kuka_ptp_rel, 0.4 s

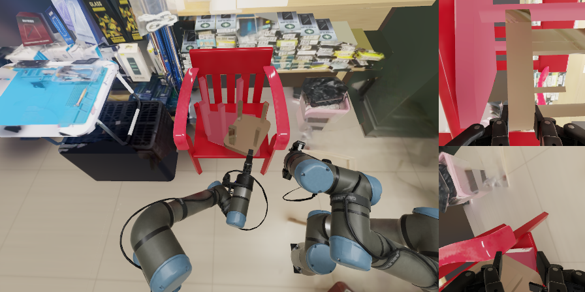R joints -16 -60 -92 -113 55 184, 340 -223 512, 55 -10 -83, -77 34 -55, 48. L joints -142 -109 -116 44 128 -90, 416 -88 390, 98 -21 0, 0 -1 100, 31. Camera 0 -4 1226, 48 6 -88, 3 -100 -6

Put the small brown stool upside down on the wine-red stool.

R: GRIP(47.9)
L: PTP_REL {A1 0.91, A2 -5.74, A3 0.02, A4 8.91, A5 -0.87, A6 2.04}
L: GRIP(0.1)
